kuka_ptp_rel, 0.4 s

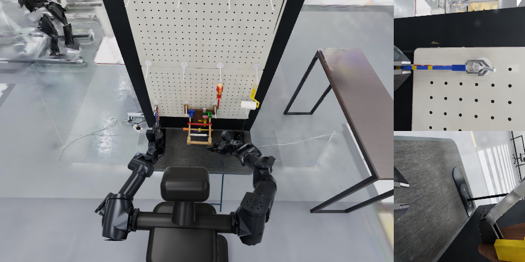R joints -55 -28 96 -41 -67 -15 44, 556 -118 125, 28 83 -47, 92 -38 -13, 20. L joints -10 25 -23 -98 28 9 25, 605 212 291, 100 1 -6, 1 -100 1, 5. Camera -149 -43 1369, 55 1 -83, 3 -100 1

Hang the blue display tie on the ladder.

R: PTP_REL {A1 0.01, A2 -3.23, A3 0.30, A4 -6.27, A5 0.46, A6 -0.18, A7 -5.39}
R: GRIP(19.3)
L: PTP_REL {A1 -0.20, A2 0.01, A3 0.00, A4 -0.34, A5 0.09, A6 0.43, A7 0.15}
L: GRIP(0.0)
